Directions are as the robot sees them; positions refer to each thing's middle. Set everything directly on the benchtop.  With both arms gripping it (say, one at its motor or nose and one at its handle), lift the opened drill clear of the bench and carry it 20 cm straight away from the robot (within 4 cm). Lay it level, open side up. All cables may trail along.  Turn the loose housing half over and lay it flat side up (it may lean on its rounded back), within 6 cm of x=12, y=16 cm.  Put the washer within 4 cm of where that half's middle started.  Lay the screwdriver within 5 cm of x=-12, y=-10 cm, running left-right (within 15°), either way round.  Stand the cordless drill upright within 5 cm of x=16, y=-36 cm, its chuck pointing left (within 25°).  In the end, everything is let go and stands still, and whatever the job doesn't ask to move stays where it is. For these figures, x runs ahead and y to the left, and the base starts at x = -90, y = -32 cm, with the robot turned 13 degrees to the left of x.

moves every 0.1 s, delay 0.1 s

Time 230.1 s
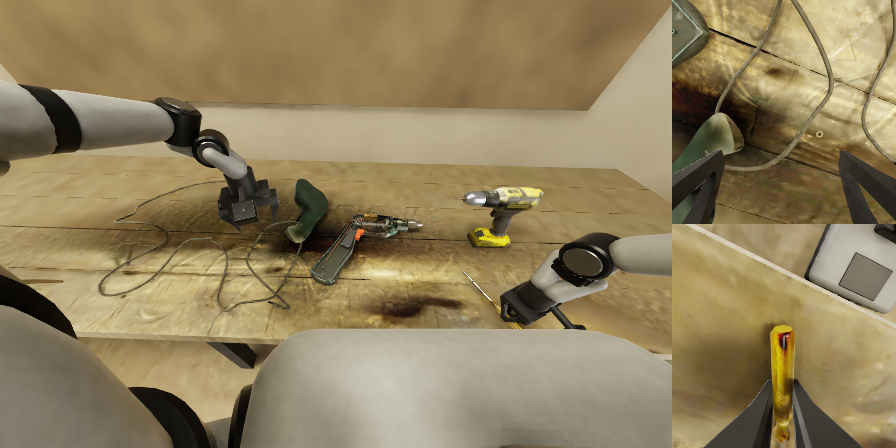C546 R607638305499600499408499460013e613518264 L454602346506599490406502467081e429516280

R501498504
R501498504
R502498505
R502498505
R501498504
R501498504
R501498505
R502498505
R501498505
R502498504
R501498505
R501498505
R501498505
R501498505
R501498505
R501498503
R502499501
R502499501
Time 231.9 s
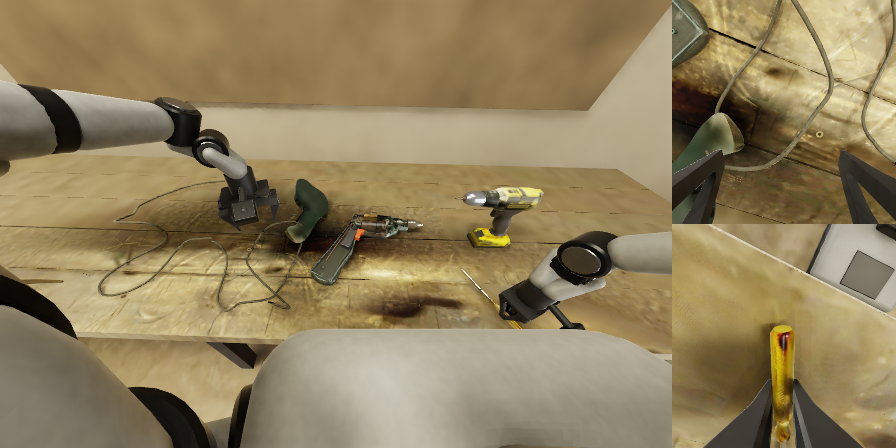C546 R607638306500600499408500460013e613518265 L454602346506599490406502467081e429516280

R502499500
R502499500
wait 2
R499479500500505500490
R497459500500510500490
R488460505502515500490
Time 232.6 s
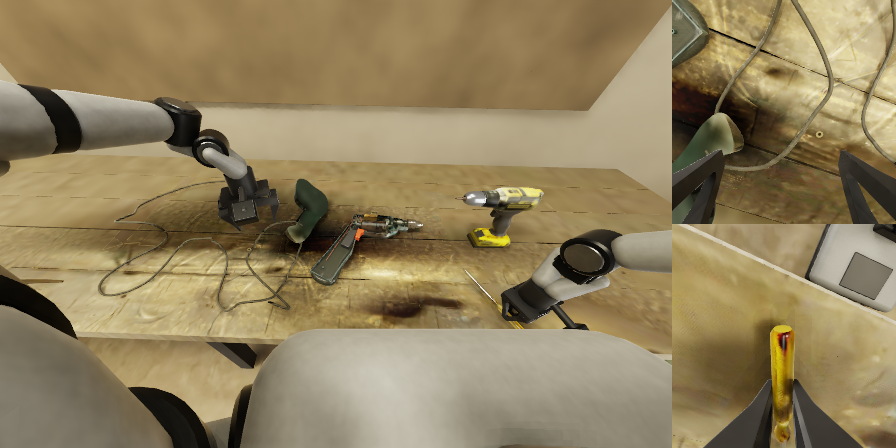C546 R607634305500600497406499465013e613517263 L454602346506599490406502467081e429516280

R480474508503518500490
R472490501500519501490
R470496499499519501490
R470497502500519500490
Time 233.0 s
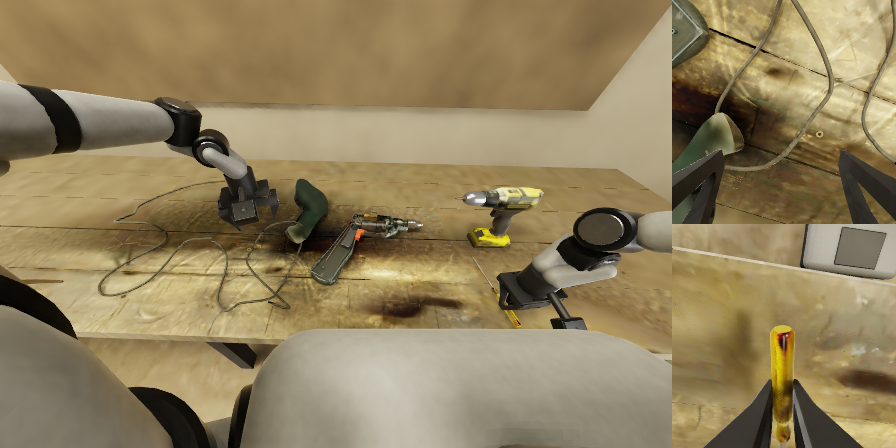C546 R599626307500600499400500490013e613513257 L454602346506599490406502467081e429516280

R468497503501519500490
R468497502500520501490
R469498502500520501490
R469499501500519501490
